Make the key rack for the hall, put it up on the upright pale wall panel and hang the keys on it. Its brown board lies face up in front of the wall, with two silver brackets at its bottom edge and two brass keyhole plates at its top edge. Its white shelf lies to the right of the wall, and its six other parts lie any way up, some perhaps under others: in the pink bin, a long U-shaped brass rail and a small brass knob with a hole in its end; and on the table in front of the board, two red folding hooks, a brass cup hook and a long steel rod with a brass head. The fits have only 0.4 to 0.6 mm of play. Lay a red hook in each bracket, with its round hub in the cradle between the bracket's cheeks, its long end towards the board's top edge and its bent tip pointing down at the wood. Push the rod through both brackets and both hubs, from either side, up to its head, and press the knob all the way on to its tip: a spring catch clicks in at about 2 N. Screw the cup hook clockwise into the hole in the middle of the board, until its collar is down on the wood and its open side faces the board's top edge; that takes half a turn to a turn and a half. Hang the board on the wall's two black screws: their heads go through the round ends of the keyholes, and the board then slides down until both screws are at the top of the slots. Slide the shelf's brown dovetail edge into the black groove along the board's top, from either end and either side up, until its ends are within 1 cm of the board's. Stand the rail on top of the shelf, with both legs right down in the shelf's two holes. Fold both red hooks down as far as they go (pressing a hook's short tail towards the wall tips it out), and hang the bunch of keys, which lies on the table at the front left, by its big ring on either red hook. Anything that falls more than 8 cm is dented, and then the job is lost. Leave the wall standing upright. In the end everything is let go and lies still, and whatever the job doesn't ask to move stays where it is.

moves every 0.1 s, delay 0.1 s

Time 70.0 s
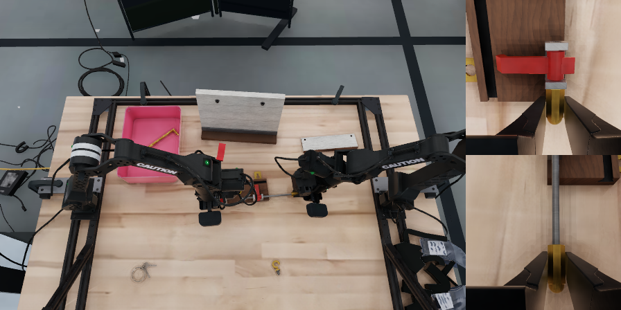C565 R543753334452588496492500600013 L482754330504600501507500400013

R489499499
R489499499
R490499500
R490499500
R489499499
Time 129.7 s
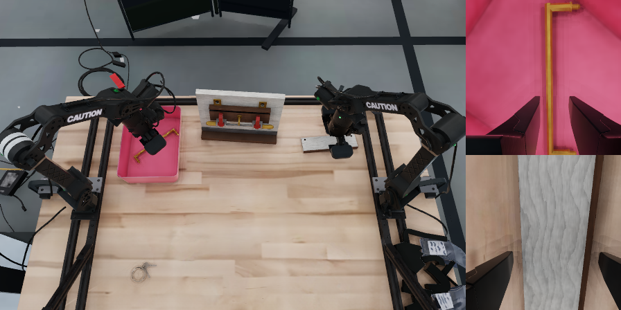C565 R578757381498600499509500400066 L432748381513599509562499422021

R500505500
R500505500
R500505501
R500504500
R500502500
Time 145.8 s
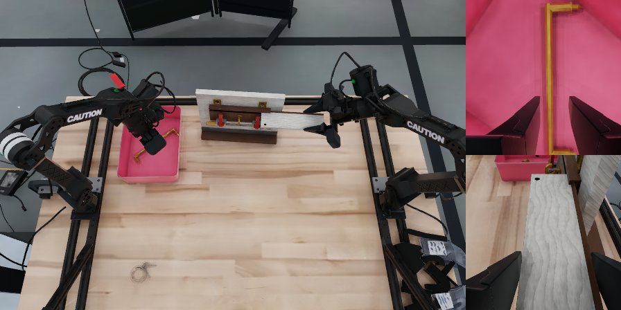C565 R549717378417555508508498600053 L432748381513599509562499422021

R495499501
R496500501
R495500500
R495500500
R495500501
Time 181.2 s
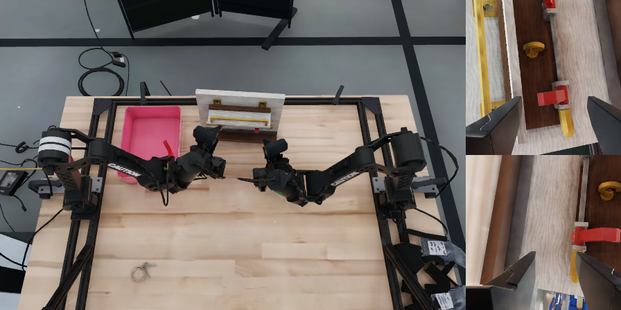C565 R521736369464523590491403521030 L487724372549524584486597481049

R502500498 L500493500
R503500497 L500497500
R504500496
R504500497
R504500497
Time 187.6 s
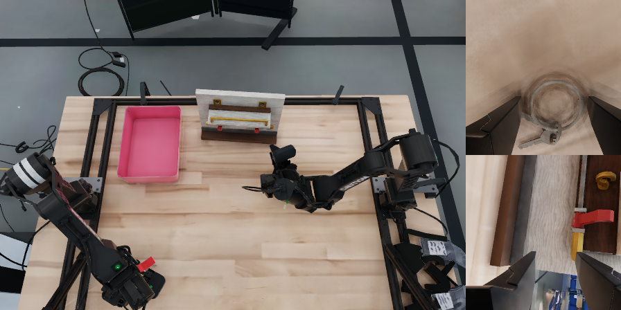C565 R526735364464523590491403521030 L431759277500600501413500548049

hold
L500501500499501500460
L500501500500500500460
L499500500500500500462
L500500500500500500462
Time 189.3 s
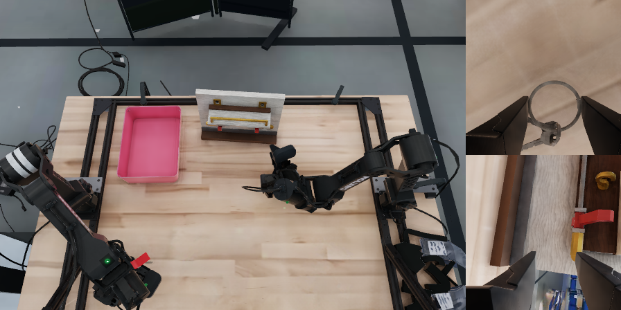C565 R526735364464523590491403521030 L431745277500600500413500549039

hold
L502499500500499499490
L507501501500496497490
L517502503499490494490
L525503506499484492490
L533503509499479490490
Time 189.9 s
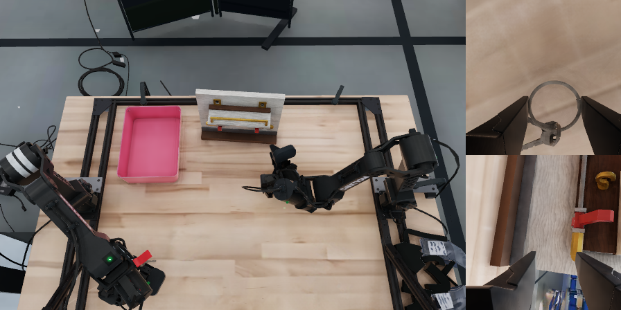C565 R526735364464523590491403521030 L437746278506600500408506539039

L539503512498475487490
L544503516497471485490
L549501521496467483490
L552499527495464482490
L552496533494461480490
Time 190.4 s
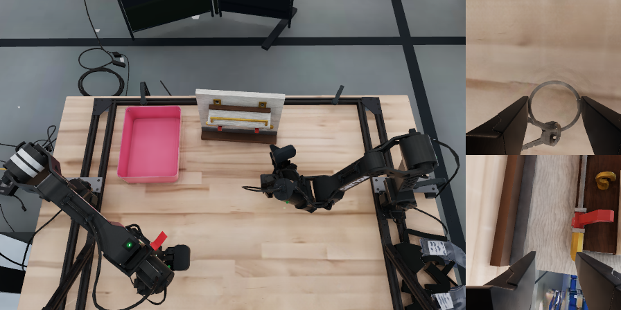C565 R526735364464523590491403521030 L459747287531595506406531488039

L552494539493459478490
L551491546492458476490
L547489552491457475490
L541487556491457474490
L535485561490456473490
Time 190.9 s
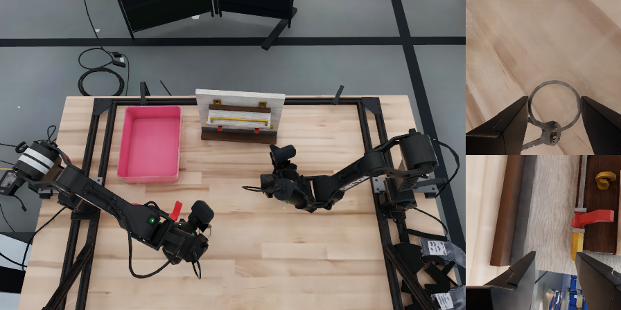C565 R526735364464523590491403521030 L483743311556578528457556429039

L529483564490458471490
L522482565490459470490
L514482564491461470490
L507482563492464471490
L501483559493467471490
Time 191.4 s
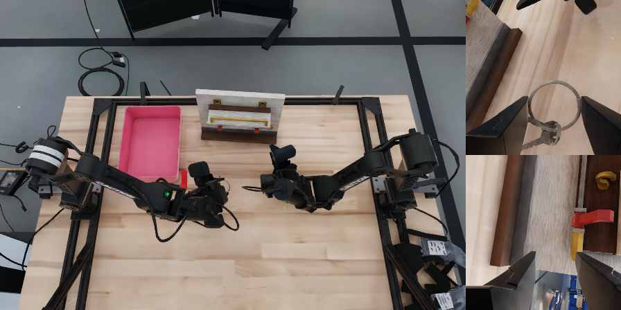C565 R526735364464523590491403521030 L492735342559554560541544420039

L497483555494469472490
L492485549496473474490
L490486543497476476490
L489489536498480480490
L490491528498485484490
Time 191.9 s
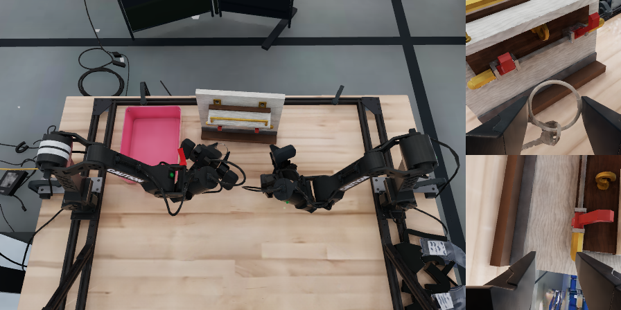C565 R526735364464523590491403521030 L489728366545536582585512448039

L492494519499489488490
L496496511499494492490
L498498505500497497490
hold
hold
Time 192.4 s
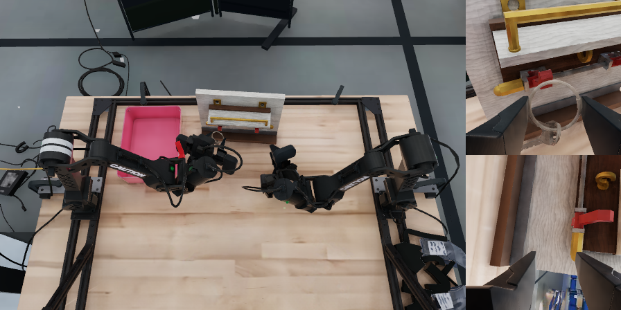C565 R526735364464523590491403521030 L486727371540531586590502457039

hold
hold
L501499502503500498490
L501499504506500496490
L500499505508500496490
L500499503506500497490
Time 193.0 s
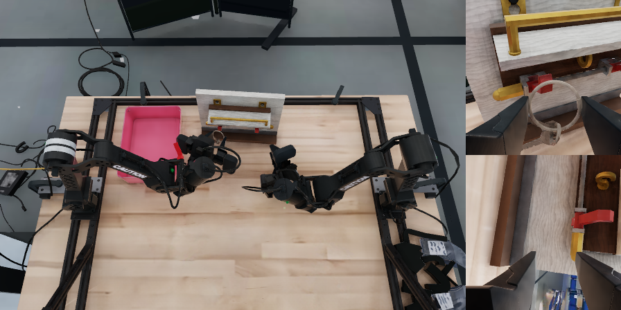C565 R526735364464523590491403521030 L487726372542524588590500457039

L500499504503500499490
L500500505
L500500506501500500490
L500500505
L500500504
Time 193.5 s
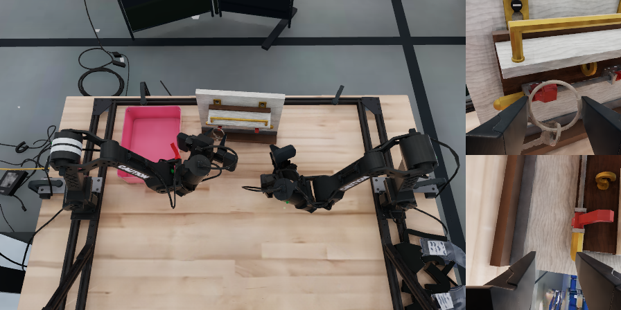C565 R526735364464523590491403521030 L487726374542520588590501457039

L500500504
L500500505
L500500506
L501500505
L501500504
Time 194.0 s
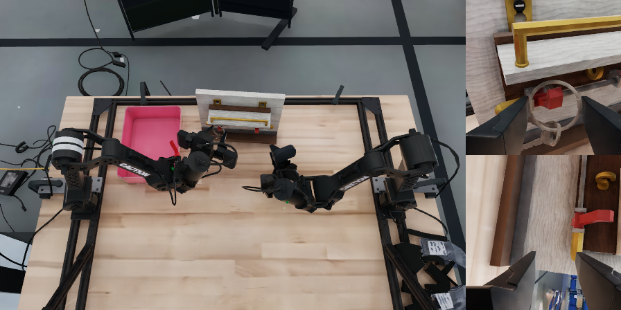C565 R526735364464523590491403521030 L487726377542520588590501457039

L500502503
L500504502
L500505501
L500505501
L500504501
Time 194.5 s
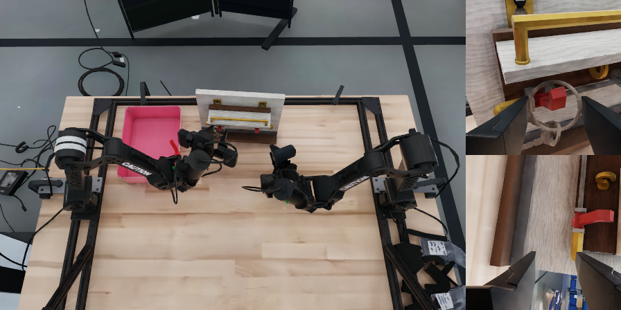C565 R526735364464523590491403521030 L487728377542520588590500457039

L500505500
L499507500
L499507501
L499506501
L500505500
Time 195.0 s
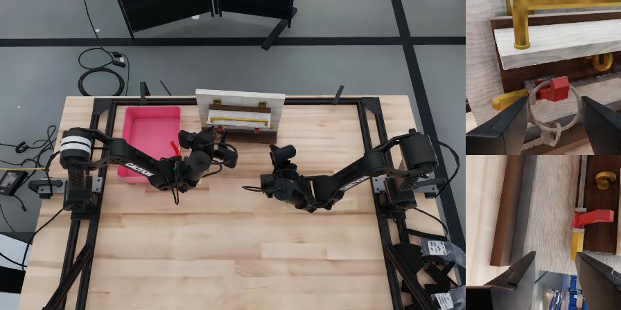C565 R526735364464523590491403521030 L487730378542520588590501457039

L500503500
hold
hold
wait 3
L499501500500500500518
L500501500500500500518
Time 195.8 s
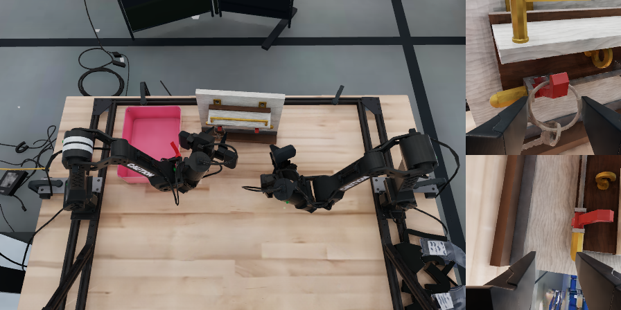C565 R526735364464523590491403521030 L487731378542520588590500457039

L500500500500500500517
hold
hold
hold
hold
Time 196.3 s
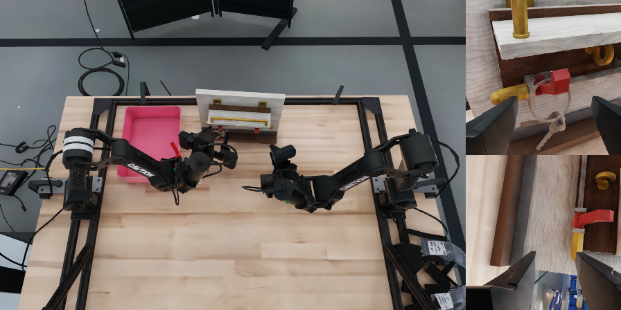C565 R526735364464523590491403521030 L487731378542520588590501457056

L499499494
L497499488
L496499485
L496499486
L496499486
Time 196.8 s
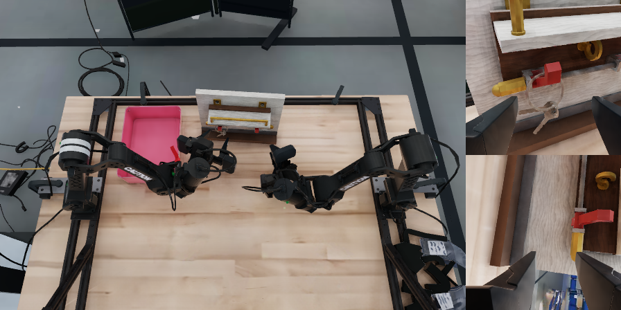C565 R526735364464523590491403521030 L486730373542520588590501457056

L496499486
L496500486
L496499486
L496500487
L496499489
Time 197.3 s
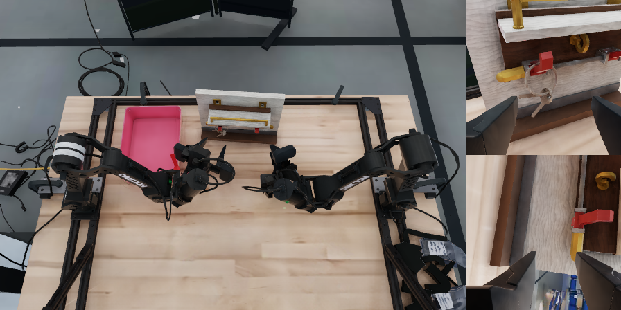C565 R526735364464523590491403521030 L484730366542520588590501456056

L497499491
L498500495
L499500495
L499499495
L498500495
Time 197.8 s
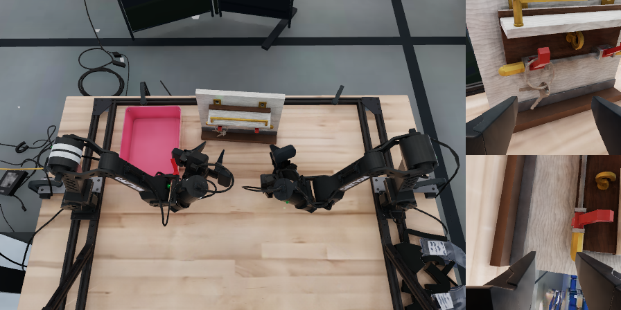C565 R526735364464523590491403521030 L483730363542520588590501457056

L499500494
L498500495
L499499496
L500499498
hold
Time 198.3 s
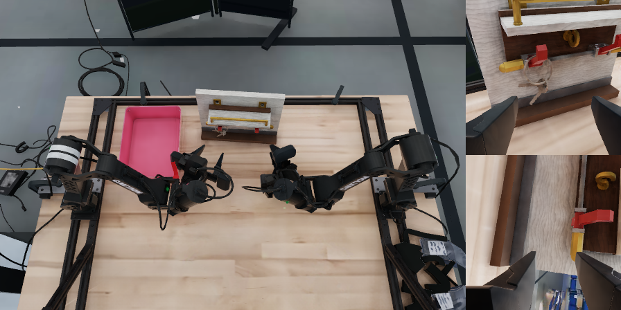C565 R526735364464523590491403521030 L483730361542520588590502456056

hold
hold
hold
hold
hold
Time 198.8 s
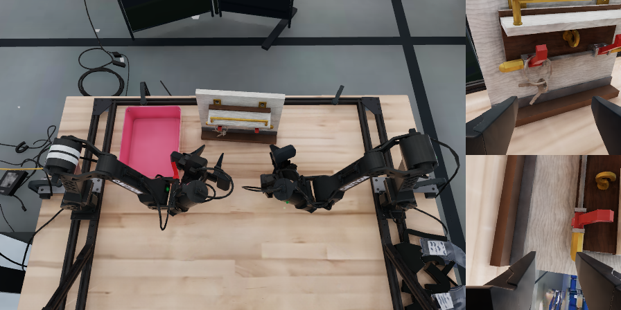C565 R526735364464523590491403521030 L483730361542520588590502457056

hold
hold
hold
hold
hold
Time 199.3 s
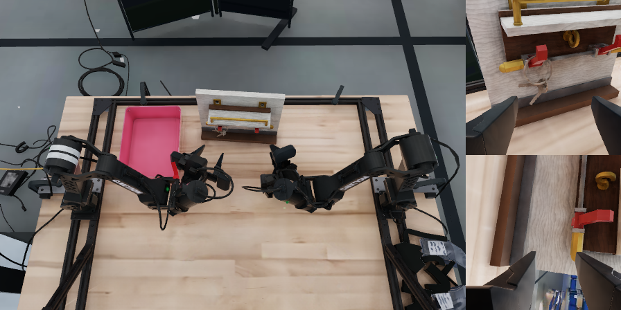C565 R526735364464523590491403521030 L483729361542520588590501457056

hold
hold
hold
hold
hold
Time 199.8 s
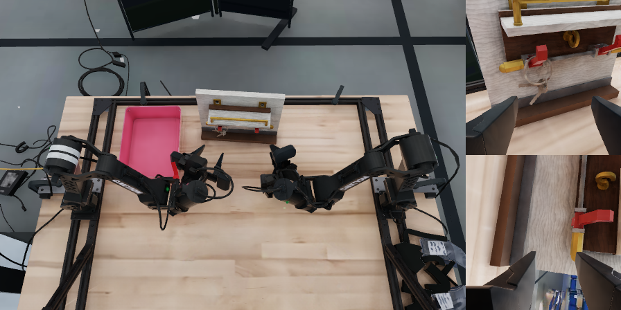C565 R526735364464523590491403521030 L483729361542520588590501457056

done
